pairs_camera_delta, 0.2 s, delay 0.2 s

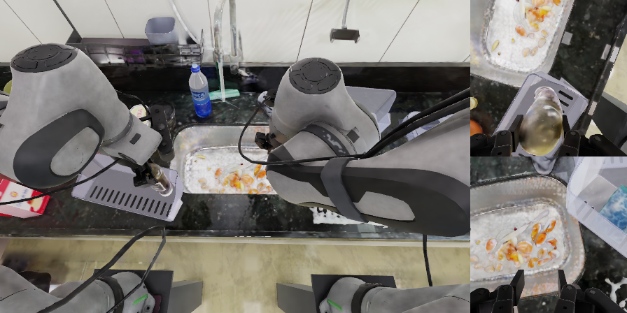R 123 -15 635, 5 28 96, 98 17 -10, 44. L -217 42 569, 3 47 88, 31 84 -45, 47. Camera 863, -1 -47 -88

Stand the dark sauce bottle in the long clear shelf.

R: position x=+0 y=+0 z=+0 grip=+1 | L: position x=-3 y=+12 z=+32 rotation rx=-0.2 ry=-0.8 rz=+0.5 grip=-40
